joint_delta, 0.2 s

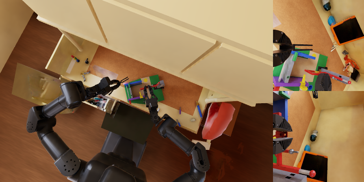R joints 93 -140 -69 -108 -84 -11 -34, 572 25 162, 79 55 -26, 57 -82 0, 14. L joints -63 69 -42 -116 92 67 9, 513 222 211, 57 -42 -71, -61 -79 -2, 10. Camera 413 46 1126, 11 4 -99, 38 -93 0

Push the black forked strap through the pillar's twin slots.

R509496504509506494503486 L487479497507504514509490
